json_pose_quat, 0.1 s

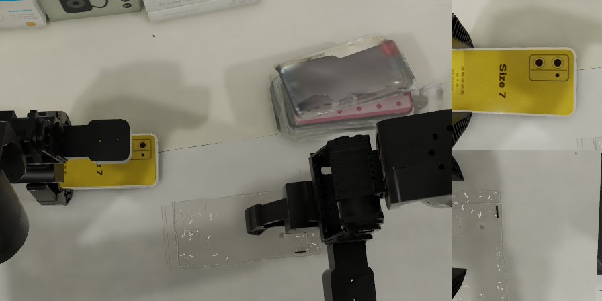R 264 -70 32, 0 18 -98, 4 98 18, 94. L 400 228 11, 11 -4 -99, -99 12 -12, 74. Camera 156 34 889, 25 -4 -97, -15 -99 0
{"right": {"position": [0.264, -0.070, 0.032], "rotation": [0.001, 0.020, 0.996, 0.090], "gripper": 0.094}, "left": {"position": [0.400, 0.228, 0.011], "rotation": [0.028, -0.661, 0.748, -0.052], "gripper": 0.074}}

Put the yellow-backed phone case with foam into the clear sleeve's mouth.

{"left": {"position": [0.401, 0.223, 0.008], "rotation": [0.037, -0.660, 0.750, -0.038], "gripper": 0.060}}
